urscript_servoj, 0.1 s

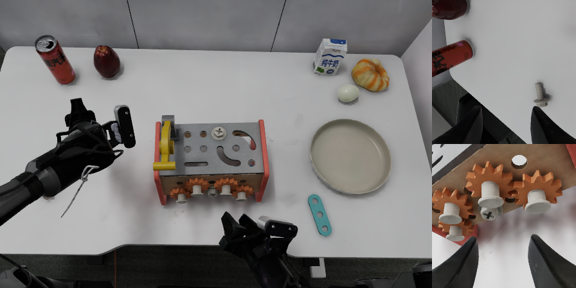R joints 95 92 -18 78 -53 17, 159 -62 116, 77 42 -48, 6 -80 -60, 39. L joints -32 84 -51 49 55 12, 323 268 178, 51 40 -76, -76 -19 -62, 38. Camera -2 -5 851, 41 -1 -91, 3 -100 3
servoj([1.6507, 1.5990, -0.3220, 1.3659, -0.9320, 0.3031]) # right
rq_move(155) # right
servoj([-0.5581, 1.4660, -0.8940, 0.8595, 0.9673, 0.2042]) # left
rq_move(159) # left

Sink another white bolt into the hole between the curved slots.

rq_move(157) # right
servoj([-0.5195, 1.4850, -0.7962, 0.8579, 0.9461, 0.2685]) # left
rq_move(157) # left
